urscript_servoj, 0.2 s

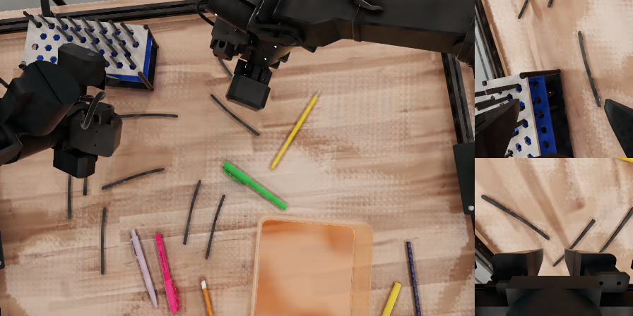R joints -31 125 94 -45 0 -7, 247 -62 43, 13 19 -97, -90 43 -3, 30. L joints 34 79 45 -21 -8 58, 182 174 108, 39 -41 -82, -77 34 -54, 73. Camera 5 -8 699, 11 -1 -99, -11 -99 0
servoj([-0.5411, 2.1786, 1.6465, -0.7917, -0.0038, -0.1165]) # right
rq_move(160) # right
servoj([0.5982, 1.3815, 0.7788, -0.3730, -0.1464, 1.0038]) # left
rq_move(22) # left

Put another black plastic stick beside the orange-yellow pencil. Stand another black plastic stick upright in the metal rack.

servoj([-0.4656, 2.1793, 1.6344, -0.7374, 0.0955, 0.2662]) # right
servoj([0.6786, 1.3656, 0.5872, -0.1068, 0.0446, 0.7126]) # left
rq_move(19) # left
